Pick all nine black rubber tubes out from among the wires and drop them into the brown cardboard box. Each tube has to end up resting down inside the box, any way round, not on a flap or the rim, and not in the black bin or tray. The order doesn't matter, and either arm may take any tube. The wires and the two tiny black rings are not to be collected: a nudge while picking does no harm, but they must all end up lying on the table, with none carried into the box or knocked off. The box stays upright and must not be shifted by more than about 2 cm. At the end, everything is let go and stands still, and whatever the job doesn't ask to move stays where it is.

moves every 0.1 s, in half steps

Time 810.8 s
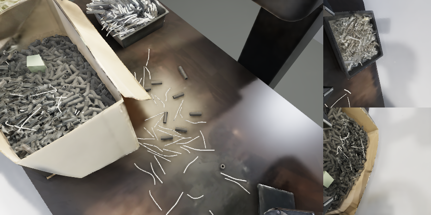C563 R431591361457559431416501554107e520585428 L541622237427558462456503590106e627582328

R535504498507488495460
R569508498514476493460
R595520499519472493460
R608534499519472493460
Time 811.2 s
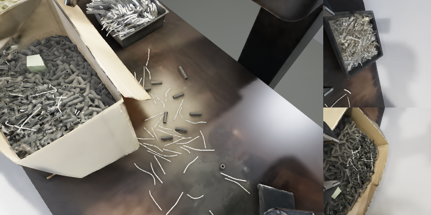C563 R444593360470566431409501541061e521581438 L541622237427558462456503590106e627582328

R613546498519470493460
R611554501519470493466
R608560502520470491482
R605564502521472494493
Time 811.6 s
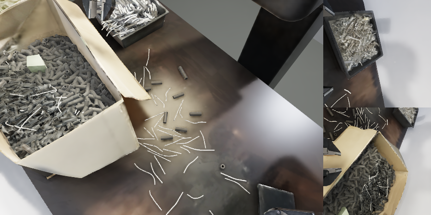C563 R465604359486576436403500522022e525574449 L541622237427558462456503590106e627582328

R602568499519470495500
R602572499521470494500
R598578501521470497500
R597578500521470497500
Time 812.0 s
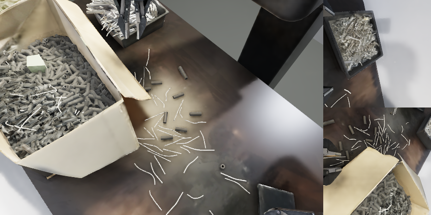C563 R484618359498584446400500503022e522568456 L541622237427558462456503590106e627582328

R563548503513480497500
R521514500504492498500
hold
hold
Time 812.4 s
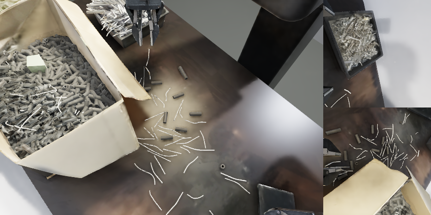C563 R489622359503586449400501497022e518567457 L541622237427558462456503590106e627582328

hold
hold
R528524500509488502500
R559548498516476503500
R582568493517470501500
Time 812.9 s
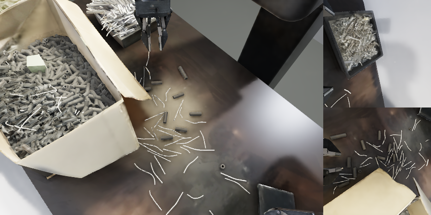C563 R497628359506590456401500487022e513568456 L541622237427558462456503590106e627582328

R586578491519470503500
R582580493517470504500
R577576489516468506500e480538449
R556560492518470507500e477538444
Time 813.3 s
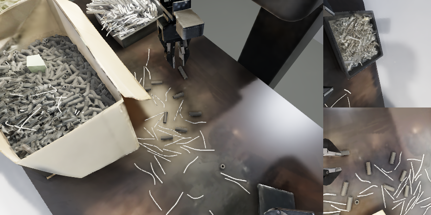C563 R512644359510595470406500467022e507574448 L541622237427558462456503590106e627582328

R547544490517470504500
R519520487507482504500
R502504488500494503500
R498500496
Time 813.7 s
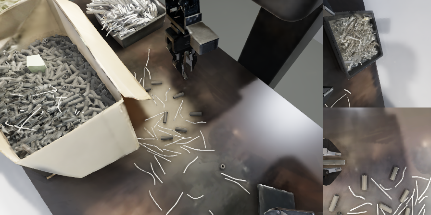C563 R516648357512597477410501457022e502578442 L541622237427558462456503590106e627582328

hold
hold
R501512496
R504526495
R503528500
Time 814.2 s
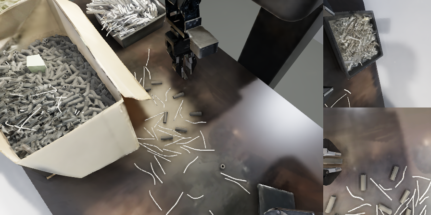C563 R516650357511597476410500457022e503578441 L541622237427558462456503590106e627582328

R503522503
R502514501e523500506
R503510503e525500505
R506506505501502498478
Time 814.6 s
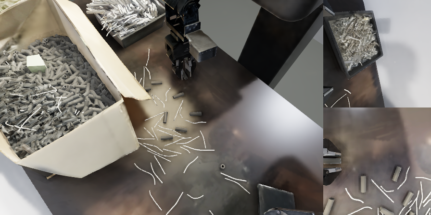C563 R516653357511597477410500457017e507578442 L541622237427558462456503590106e627582328

R503502503500500500478
R502500501500500500488
R502500501500500500492
R502500501500500500492
R500500500500500500492
R500486500
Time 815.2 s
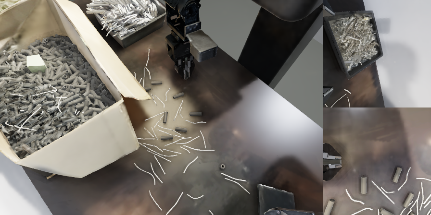C563 R516653357511597477409500458009e507578442 L541622237427558462456503590106e627582328

R500472500
R500454497
R498468496e487500497 Le500500500
R498488496e490500497 Le500500500
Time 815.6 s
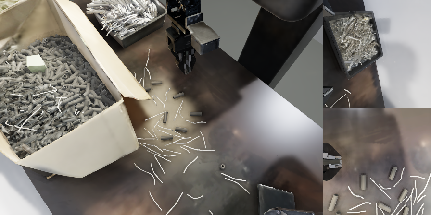C563 R516647357511597477409500458009e505578442 L541622237427558462456503590106e627582328

Re485500496 Le500500500
R497476500
R497474497
R498486493
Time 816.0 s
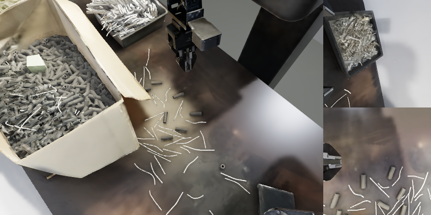C563 R516644357511597477409500458009e502578441 L541622237427558462456503590106e627582328

hold
hold
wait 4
R482474490491500495492
R463448479481500492492
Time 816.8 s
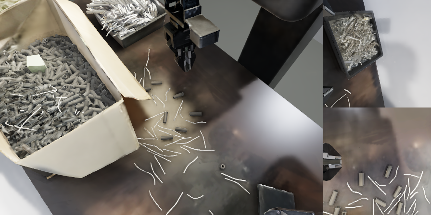C563 R514641355514595472410501457009e501577442 L541622237427558462456503590106e627582328

R441428471478502492492
R433422470481502492492
R424418463480502493492e491488514
R423420461480502493492e495494506
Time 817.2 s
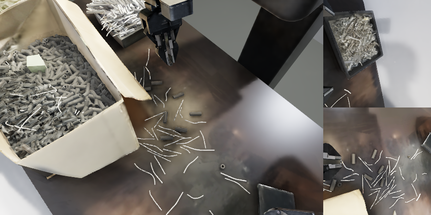C563 R502625348521589459410501457009e497573447 L541622237427558462456503590106e627582328

R423424461482504493492
R418424458483502496492
R413426451484502497492
R409430450486502498492
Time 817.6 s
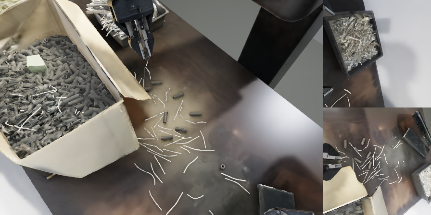C563 R490612342525584452410502457009e493574444 L541622237427558462456503590106e627582328

R416446454490504499492
R424458457492504501492
R433464462493502499492
R455476476
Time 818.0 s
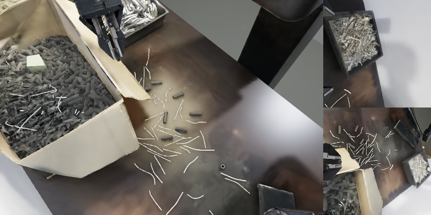C563 R474603334526581447409501458009e485575435 L541622237427558462456503590106e627582328

R454488474
R446496468
R431494461
R437512463
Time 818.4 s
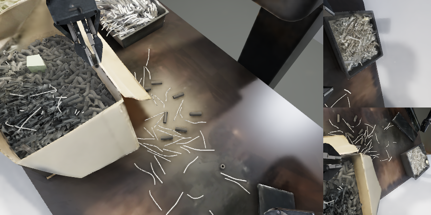C563 R465603329526580446409501458009e480575430 L541622237427558462456503590106e627582328

R444534467e497510469
R452548470e503512471
R465558479
R476566485
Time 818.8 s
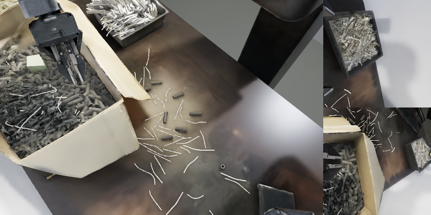C563 R454612323525580446409499458009e480577424 L541622237427558462456503590106e627582328

R486558491503500500492
R495552496
R494544495504500501492
R498532499504500501536
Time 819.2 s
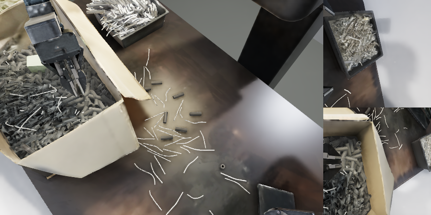C563 R453622322524582448409500458012e481578423 L541622237427558462456503590106e627582328

R501516496502500501536
R503488497499500502529
R504470498498500499510
R509436505
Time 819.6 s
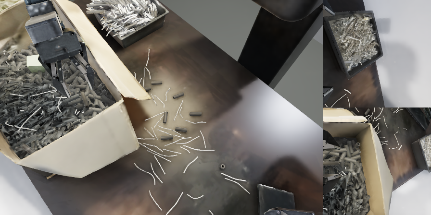C563 R454619322525582449409501458043e480578423 L541622237427558462456503590106e627582328

R514412512
R508438506
R500478500
hold
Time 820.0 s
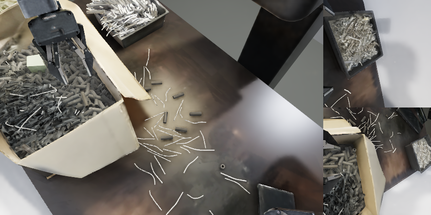C563 R455610323525582448409500458043e478576424 L541622237427558462456503590106e627582328

hold
R530494507505500504500
R562488516509500505500
R597490521510498503500
R607496524510498503500
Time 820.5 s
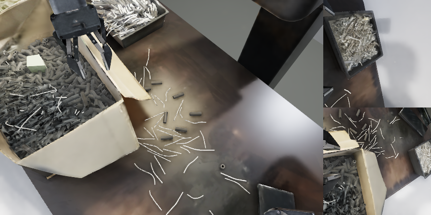C563 R468608327521586453409500460043e478576425 L541622237427558462456503590106e627582328

R613516524510496503500
R609532523512496505500
R601554522513498503500
R594566519510496503500e547526497
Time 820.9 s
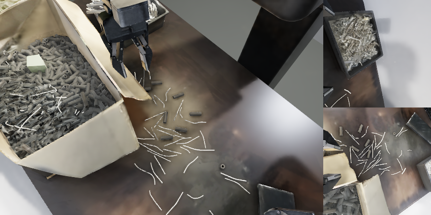C563 R484614331517590459409499460043e480577425 L541622237427558462456503590106e627582328

R587578518512498502500e566532503
R587590521514498499500
R580594520513498500500
R576594519512498502500
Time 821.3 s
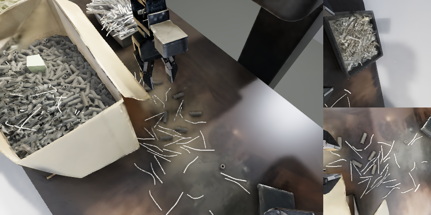C563 R499630334514593466409498459043e492582425 L541622237427558462456503590106e627582328

R570588519512500502500
R564580517513500500500e579518499
R549562513513500503500e569516490
R544550510513500500500
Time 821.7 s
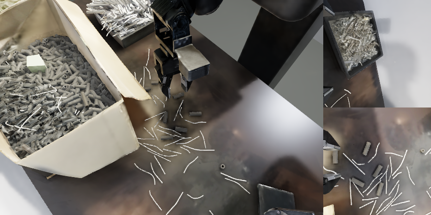C563 R510646337511596474409499459043e506586425 L541622237427558462456503590106e627582328

R526526503508500499500
R510508501
hold
hold
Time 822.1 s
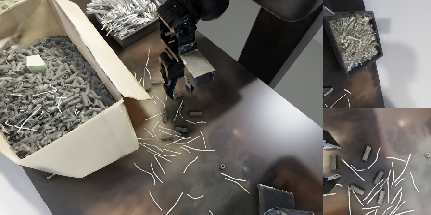C563 R512648338511597477409500459043e507587423 L541622237427558462456503590106e627582328

hold
R499512502
R498524506
R499528510
R502524507e534500513
